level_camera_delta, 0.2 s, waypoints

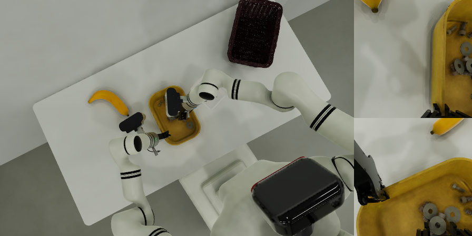R 4 967 127, -30 95 -12, -7 11 99, 40. L -54 957 18, 28 96 9, 85 -29 44, 9. Camera 1007, 0 99 10, 100 0 0

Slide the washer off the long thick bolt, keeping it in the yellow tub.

R497506499500500500501 L500500500500500500496
